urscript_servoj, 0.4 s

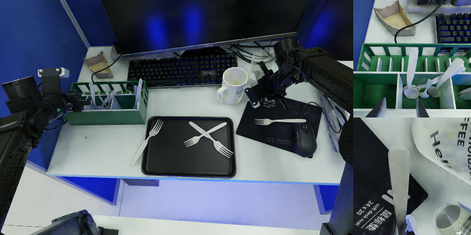R joints 10 120 95 -43 -7 -110, 475 -204 62, 29 18 -94, 81 48 34, 7. L joints 20 69 52 -20 15 10, 363 386 192, 78 2 -63, 3 -100 2, 28. Camera -2 3 723, 49 11 -87, 7 -99 -9
servoj([0.1668, 2.0910, 1.6517, -0.7579, -0.1294, -1.9205]) # right
rq_move(234) # right
servoj([0.3572, 1.2001, 0.9036, -0.3519, 0.2589, 0.1823]) # left
rq_move(175) # left

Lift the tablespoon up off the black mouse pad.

servoj([0.1658, 2.0835, 1.6513, -0.7564, -0.1386, -1.9244]) # right
rq_move(255) # right
rq_move(173) # left
